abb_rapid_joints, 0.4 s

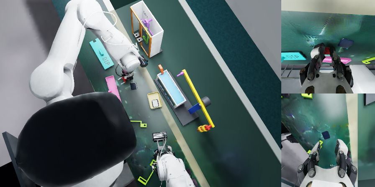R joints 40 -55 -69 -129 -1 9 24, 270 -162 107, 9 24 -97, 95 -32 0, 50. L joints 163 44 -119 -103 -48 28 -25, 291 309 22, -9 0 -100, 6 -100 0, 15. Camera 187 -75 1213, 10 21 -97, 90 -45 0
T_ROB_R: MoveAbsJ [39.6,-54.8,-69.0,-129.3,-0.5,8.8,23.5], vmax, fine, tool0;
T_ROB_R: g_MoveTo 49.7;
T_ROB_L: MoveAbsJ [163.1,44.4,-118.9,-102.5,-48.2,27.6,-24.6], vmax, fine, tool0;
T_ROB_L: g_MoveTo 15.3;

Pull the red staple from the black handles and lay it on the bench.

T_ROB_R: g_MoveTo 49.1;
T_ROB_L: MoveAbsJ [162.7,47.4,-116.0,-101.6,-51.4,25.4,-22.1], vmax, fine, tool0;
T_ROB_L: g_MoveTo 0.0;
